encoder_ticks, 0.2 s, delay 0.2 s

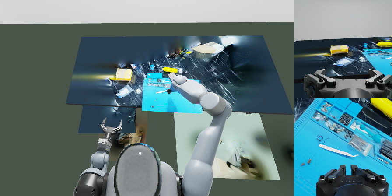R joints 40 67 -110 63 117 -35 -3, 674 -190 44, 30 11 -95, 49 -87 5, 13. L joints 98 -81 -35 -129 -8 15 7, 424 207 130, 95 -15 -26, -16 -99 -2, 103. Camera -26 -32 1286, 46 1 -89, 0 -100 -1
2504,2813,794,2761,3376,1646,2018,13,3159,1130,1651,582,1957,2219,2125,103

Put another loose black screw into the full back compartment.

2530,2836,706,2765,3396,1657,1947,14,3159,1130,1651,582,1957,2219,2125,103
